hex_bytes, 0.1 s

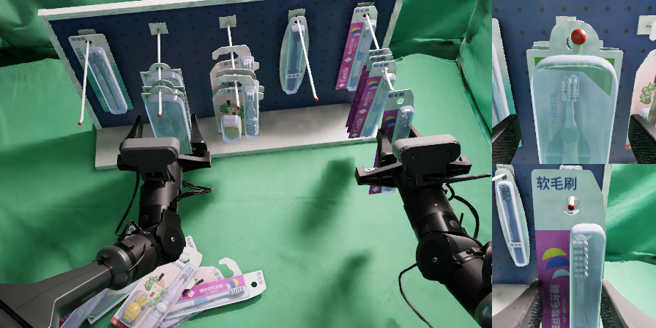R 217 651 411, -11 24 96, 99 -1 12, 40. L -146 676 457, -3 0 100, 100 0 3, 82. Camera 908, -2 87 49, 100 2 0

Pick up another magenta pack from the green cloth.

7F67FF84B800800800B6B7E47F375F7AA7AB8132B2
